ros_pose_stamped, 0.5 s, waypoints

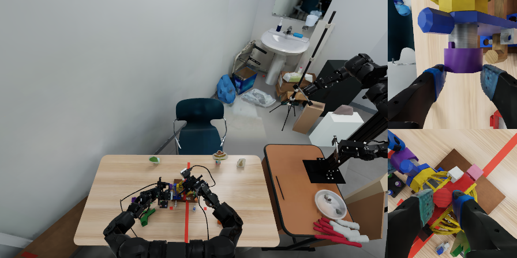R 387 -7 190, 46 46 -76, 66 -75 -6, 16. L 385 98 125, 56 -50 -66, -73 7 -68, 35. Camera -68 -62 1273, 62 0 -78, -1 -100 -1
right_pose: {position: {x: 0.3866, y: -0.0072, z: 0.1901}, orientation: {x: -0.880, y: -0.322, z: -0.316, w: 0.148}}
right_gripper: {position: 0.0157}
left_pose: {position: {x: 0.3847, y: 0.0983, z: 0.1253}, orientation: {x: -0.547, y: 0.727, z: -0.406, w: 0.082}}
left_gripper: {position: 0.0349}

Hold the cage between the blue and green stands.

right_pose: {position: {x: 0.3869, y: -0.0078, z: 0.1902}, orientation: {x: -0.880, y: -0.325, z: -0.316, w: 0.142}}
right_gripper: {position: 0.0000}
left_pose: {position: {x: 0.3842, y: 0.0943, z: 0.1239}, orientation: {x: -0.548, y: 0.726, z: -0.405, w: 0.086}}
left_gripper: {position: 0.0000}
